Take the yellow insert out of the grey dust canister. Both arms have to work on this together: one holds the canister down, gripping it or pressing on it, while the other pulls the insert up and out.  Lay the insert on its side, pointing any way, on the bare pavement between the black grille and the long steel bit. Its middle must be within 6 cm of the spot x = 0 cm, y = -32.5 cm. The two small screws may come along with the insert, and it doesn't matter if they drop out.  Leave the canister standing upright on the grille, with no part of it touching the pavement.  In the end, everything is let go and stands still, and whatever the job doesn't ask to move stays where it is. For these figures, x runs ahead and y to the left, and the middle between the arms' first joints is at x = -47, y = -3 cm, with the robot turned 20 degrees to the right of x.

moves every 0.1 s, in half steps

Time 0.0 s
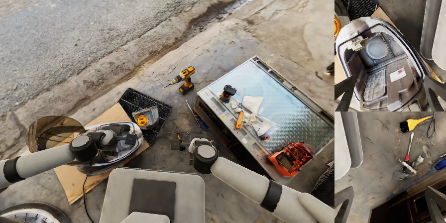C566 R527669272500600498507502600089e578581217 L438668281501600501493501400089e378581232

R477508520512496505460 L508506524500494500460
R453516537525492512460 L519510547502490498460
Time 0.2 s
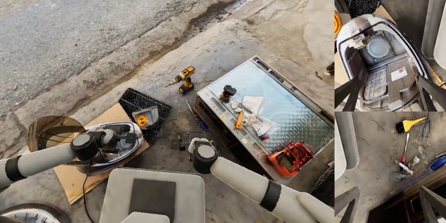C566 R526670275499600505507495600065e578582217 L438668284500600502496502400065e379582233

R456516525517494511460 L523506542502494496460
R451516521515494511460 L527512536498494494470
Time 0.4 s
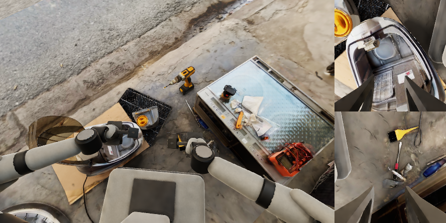C566 R522672278496599510506490599030e578585219 L440669288501600503498503400033e380585237

R445516538523492510462e488520529 L525516548498490496486e527524542
R439520540523492512478e484524533 L528516556500488496500e531526546
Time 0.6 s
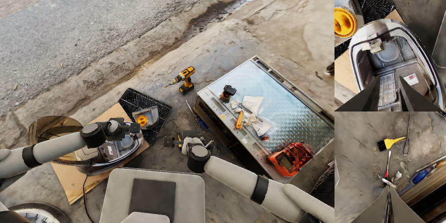C566 R517674282492598519503481598001e577588222 L441671293502600501503501400024e383588241

R441520538521492513500 L536516556502490496500
R439520544525492512500 L534518562502490496500
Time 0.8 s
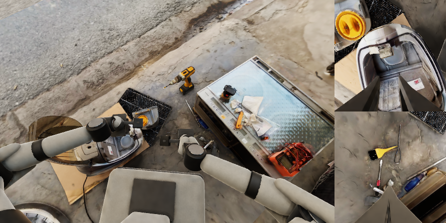C566 R511676287487595527502473596000e575592224 L443673299502600503507502400024e386591245

R441526538523492512500 L532518560502490496500
R441524542523492512500 L532526552500488496500
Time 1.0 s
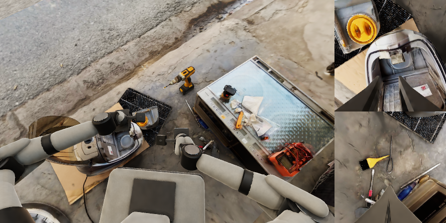C566 R506679291483592534501466594000e574597227 L445675305503600504512503401024e389594248

R441522546525492512500e480542527 L532528554502488494500
R443522542523492512500e478542526 L530528552502490494500
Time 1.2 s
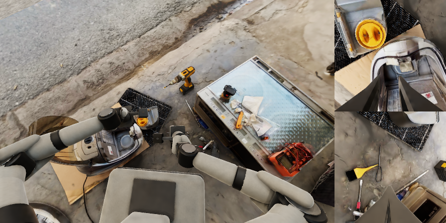C566 R501681296479588542501457590000e572601229 L447678310504600504517503401024e392598251

R440526536521490513500 L527536546500490496500
R439528540523490512500 L527544546502488496500
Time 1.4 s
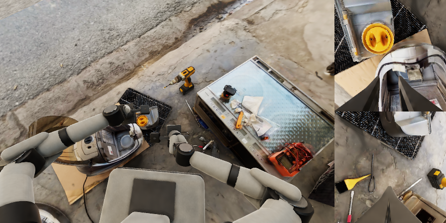C566 R496684300474584548500450587000e570606231 L449682315504600504521503402024e396602254

R445524542523492510500 L529544542502488496500
R445524542525492512500 L524546530502490496500
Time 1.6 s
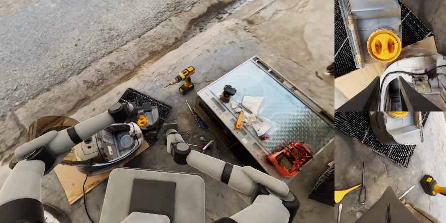C566 R491686305470578555499443582000e567612233 L450686319505600505525504403024e399607256

R443526544525492514500 L520546525502490496500
R447530540523494512500 L515546519502490496500
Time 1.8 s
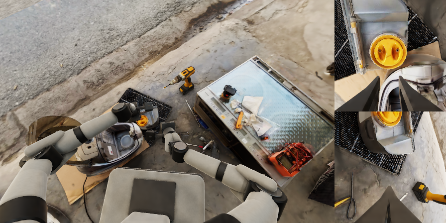C566 R486689310466572560500436577000e564617234 L451691321505600506529504404024e402610256

R447528540523492512500 L513540511502496496500
R449526540521492513500 L512530505
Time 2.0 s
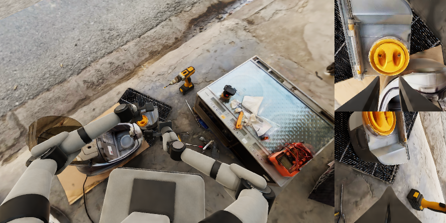C566 R482693314462565565501430571000e560622235 L452695321505600506530504405024e403613256

R458524533519494509500 L508522505
R464518525515496507500 L507516508
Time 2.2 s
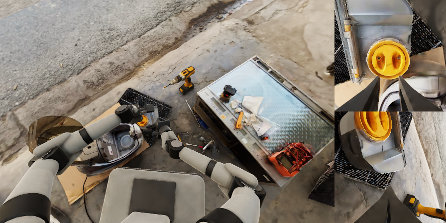C566 R479695317459561568501426567000e557627235 L452697321505600506530504405024e404614256

R469514520513496509500 L506510506
R477510520513496507500 L506508506
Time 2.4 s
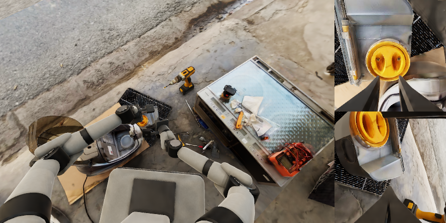C566 R477697319457556570503423564000e555629236 L452698321505600506530504405024e404615256

R483510513510496505500 L507506508
R483506509510496505500 L507504508
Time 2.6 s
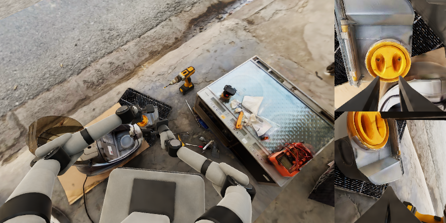C566 R476698320455553572503421561000e553631236 L452699321505600506530504405024e404615256

R485504509508496503500 L508502505
R489504509506498504500 L507502508
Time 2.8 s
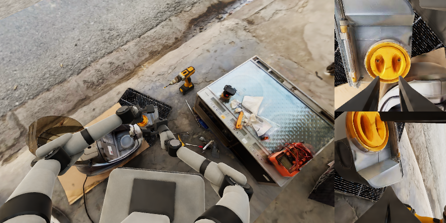C566 R475699321454552573503420559000e552632236 L452699321506600506530504405024e404616256

R489500509506498504500e489522491 L507502508
R488502507506498504500e491524489 L507502508
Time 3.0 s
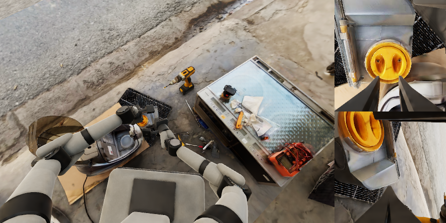C566 R475699323454549574504418556000e551634235 L452700321505600506530504405024e405616256

R486508501 L506502506
R484506501502496504500 L506502506
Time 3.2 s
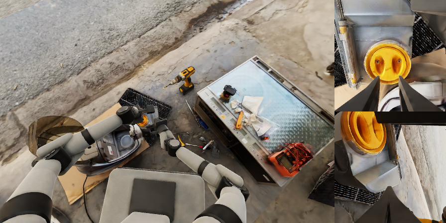C566 R474700323453548574505418557000e550636234 L452700321506600506530504405024e405616256

R492498505 L505500508
R496496502 L507500508
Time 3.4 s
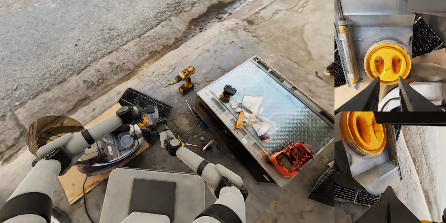C566 R473700323453548574505417556000e550636235 L452700321505600506530504405024e405616256

R496496500 L507498508
R496496500 L506498506
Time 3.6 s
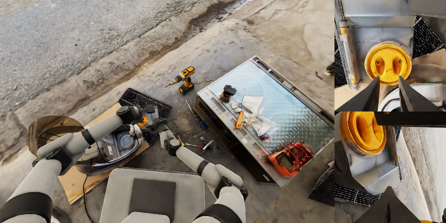C566 R473700323453548574505417556000e550636235 L452700321506600506530504405024e405616256

R496496500 L504498504
R496498500
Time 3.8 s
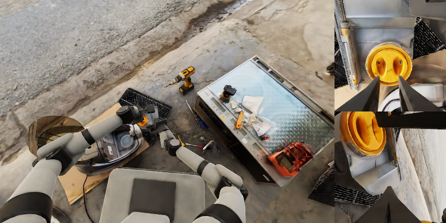C566 R473700323452547574505417556000e550636235 L452700322506600506530504405024e405616256

hold
hold
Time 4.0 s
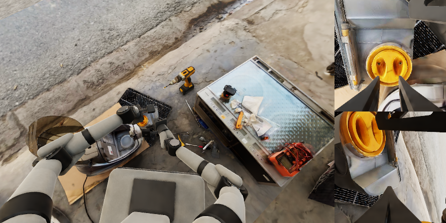C566 R473700323452547574505417556000e550636235 L452700322506600506530504405024e405616256

hold
hold
R498502500 L500504500
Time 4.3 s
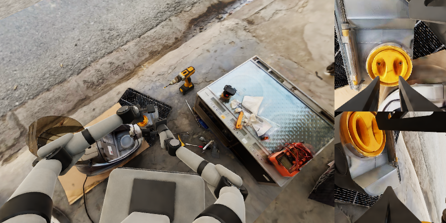C566 R473700323452547574505417556000e549636235 L453700322506600506530504405024e405617256

R496502500 L502508500
R496504500 L502512500498498500500
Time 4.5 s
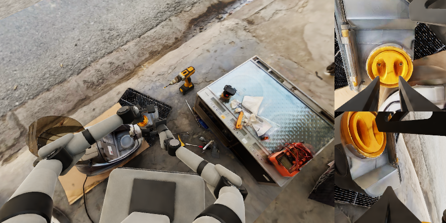C566 R472700323452547574505417556000e549636235 L453701322506600506530504405024e405617256

R496504500500498500500 L502512498
R496504500 L502510498
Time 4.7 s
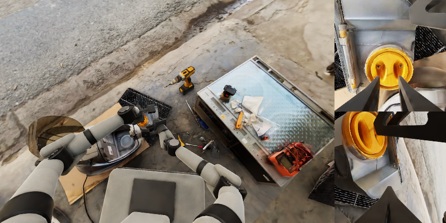C566 R472701323451547574504417556000e549637235 L453702322506600506531504405024e406618256

R498504500e497514490 L502508498
R496504500e497516488 L502508500
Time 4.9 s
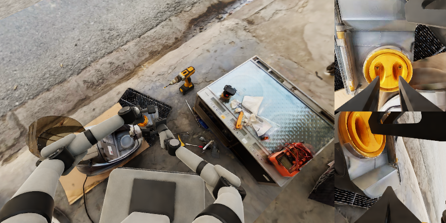C566 R473701324452546575505416555000e548638234 L453703322506600506531504405024e406618256

R494508494498498500500 L502510500500498500500
R490506495 L500510500
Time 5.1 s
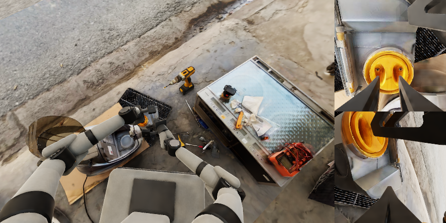C566 R472701323451546574505417555000e548638233 L453704322506600506531504405024e407619256

R494506498 L500512498
R498508498498496498500 L500512500
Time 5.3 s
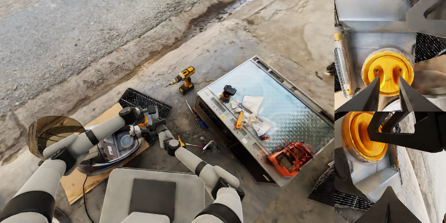C566 R471701323451546574504416555000e548639233 L453705322506600506531504405024e407619256

R500508498 L500508500
R500510500e495510492 L500508498
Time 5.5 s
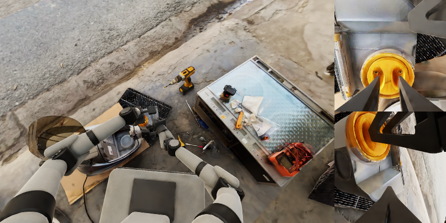C566 R471702323450546573503417555000e548639233 L453706322506600506531504405024e408620256

R500512500e493514490 L500508500
R498514496 L500512500
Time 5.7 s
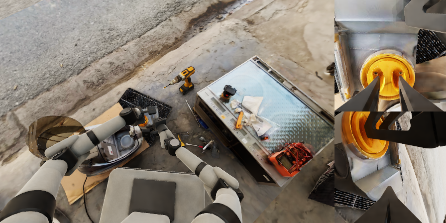C566 R472703324450546574504416555000e547640233 L453707322506600506531504405024e408620256

R495516492 L500510500
R500514498 L500510500
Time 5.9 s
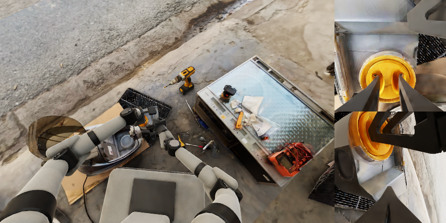C566 R471704323450547573503417555000e547641232 L453708322506600506531504405024e408621256

R500512500 L500510500
R500510500 L500512500
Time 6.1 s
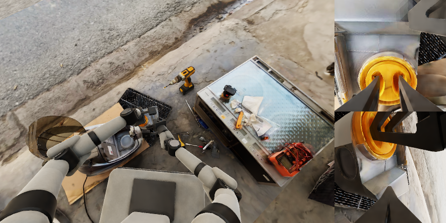C566 R471705323450547573503417556000e546641232 L453709322506600506531504405024e409621256

R498508500 L500508500
R500510500
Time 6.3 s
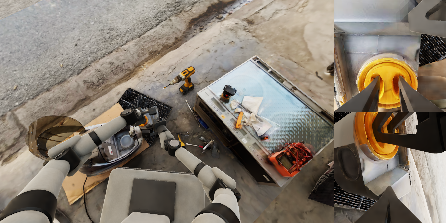C566 R471706323450547573503417556000e546641232 L453709322506600506531503405024e409622256

R500510500e493514490
R500508500e493514488
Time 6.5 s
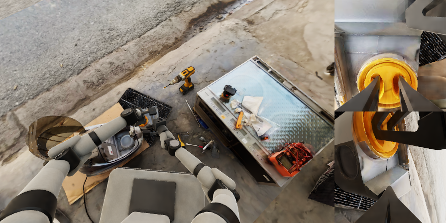C566 R472707324450546574503416555000e545642232 L453709322506600506531503405024e409622256

R498512494
R500500500500500500500
